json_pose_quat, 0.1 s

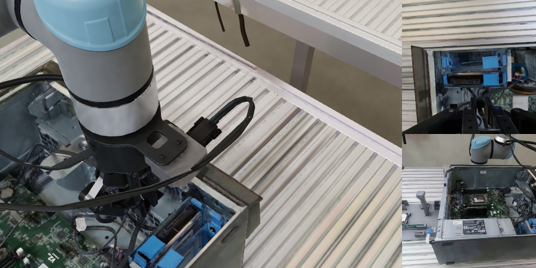R 542 119 215, -2 10 -99, -5 -99 -10, 13. Camera 825 -116 729, -43 52 -74, 77 64 0
{"arm": {"position": [0.542, 0.119, 0.215], "rotation": [0.050, -0.998, 0.023, 0.013], "gripper": 0.013}}

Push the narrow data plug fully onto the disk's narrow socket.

{"arm": {"position": [0.550, 0.125, 0.212], "rotation": [0.032, -0.999, 0.015, 0.010], "gripper": 0.000}}
